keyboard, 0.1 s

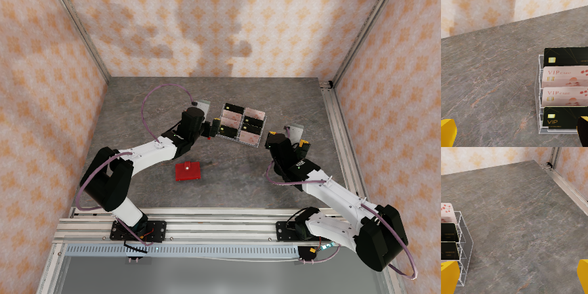R 250 765 462, 30 44 85, 94 -1 -33, 93. L -64 778 569, 26 48 83, 95 2 -31, 92. Camera 938, 0 87 49, 100 0 0

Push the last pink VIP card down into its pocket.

L> r1 w1
